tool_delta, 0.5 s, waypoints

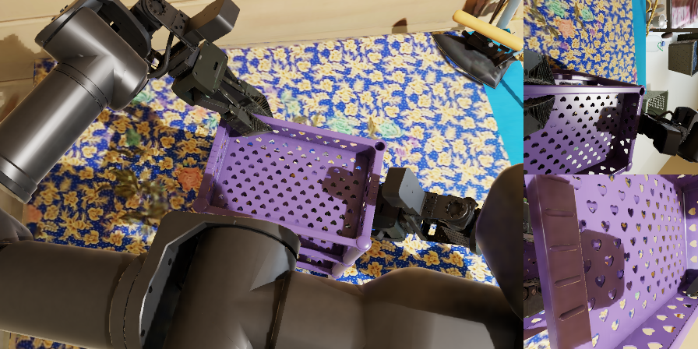R 113 849 266, -77 56 31, 38 0 93, 31. L 16 727 356, 72 63 -30, -23 -20 -95, 11. Camera 1030, 1 94 35, 100 -1 0

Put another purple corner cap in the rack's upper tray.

R492472305544486481502 L500500500500500500489
